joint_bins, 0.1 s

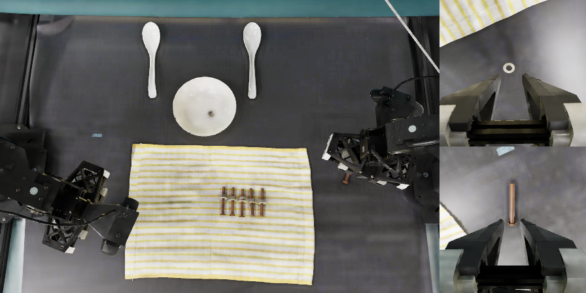R joints -2 -11 53 0 49 110, 6 -251 47, 0 -1 -100, -37 -93 1, 17. L joints -21 -11 52 -1 48 0, -82 261 35, -1 -1 -100, -94 35 1, 24. Camera -162 6 797, 27 1 -96, 2 -100 -1

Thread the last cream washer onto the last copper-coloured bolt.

128 130 129 128 126 128 75 130 129 128 128 127 130 105
